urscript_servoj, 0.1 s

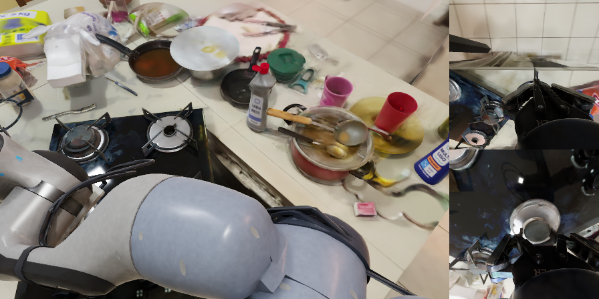R joints 53 59 18 -59 -18 124 7, 373 390 79, 6 11 -99, -89 46 0, 69. L joints 18 37 19 -84 -12 119 84, 595 715 157, -2 1 -100, 70 71 0, 4. Camera 148 2 748, 55 2 -84, 4 -100 0
servoj([0.9170, 1.0295, 0.3081, -1.0342, -0.3172, 2.1683, 0.1267]) # right
rq_move(56) # right
servoj([0.3118, 0.6485, 0.3317, -1.4714, -0.2175, 2.0757, 1.4649]) # left
rq_move(244) # left

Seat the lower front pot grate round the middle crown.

servoj([0.9170, 1.0279, 0.3081, -1.0361, -0.3172, 2.1681, 0.1267]) # right
rq_move(91) # right
servoj([0.3201, 0.6329, 0.3206, -1.4875, -0.2237, 2.0854, 1.4697]) # left
rq_move(255) # left
